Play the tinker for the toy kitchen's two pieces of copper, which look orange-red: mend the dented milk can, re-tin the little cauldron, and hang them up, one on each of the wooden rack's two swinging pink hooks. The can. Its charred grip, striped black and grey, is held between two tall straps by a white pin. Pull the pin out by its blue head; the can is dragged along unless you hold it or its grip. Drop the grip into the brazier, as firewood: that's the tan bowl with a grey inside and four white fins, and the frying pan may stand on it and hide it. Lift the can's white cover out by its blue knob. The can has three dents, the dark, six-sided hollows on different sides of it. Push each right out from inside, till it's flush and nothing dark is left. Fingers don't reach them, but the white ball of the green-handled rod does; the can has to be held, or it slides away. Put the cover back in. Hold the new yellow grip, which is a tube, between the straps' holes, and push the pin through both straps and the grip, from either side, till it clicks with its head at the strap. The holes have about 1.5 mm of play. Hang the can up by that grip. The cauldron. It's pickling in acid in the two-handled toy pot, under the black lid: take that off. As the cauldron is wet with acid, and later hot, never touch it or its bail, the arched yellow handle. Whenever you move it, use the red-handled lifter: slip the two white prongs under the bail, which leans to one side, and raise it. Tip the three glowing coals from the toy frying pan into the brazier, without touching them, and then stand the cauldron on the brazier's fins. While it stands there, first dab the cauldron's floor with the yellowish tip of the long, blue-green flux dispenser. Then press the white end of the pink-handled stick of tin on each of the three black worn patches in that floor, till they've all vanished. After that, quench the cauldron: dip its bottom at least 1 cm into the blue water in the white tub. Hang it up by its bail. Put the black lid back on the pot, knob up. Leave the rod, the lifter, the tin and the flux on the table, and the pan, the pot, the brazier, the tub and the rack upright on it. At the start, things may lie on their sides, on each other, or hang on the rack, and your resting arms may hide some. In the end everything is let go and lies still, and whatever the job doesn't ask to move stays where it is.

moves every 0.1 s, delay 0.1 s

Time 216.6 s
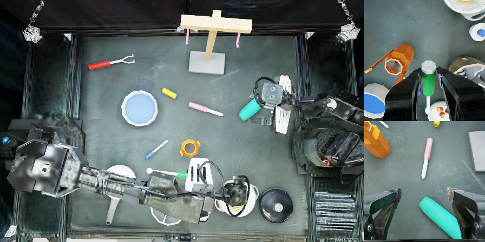C585 R550680270440580503491496401064 L508680226508599513499513401020

R504500508502505500500 L494523502495506506490
R504499508502505500500 L494522503495506506490
R503500507501504499500 L494521504495505506490
R502500507501503500500 L495517505496504505490
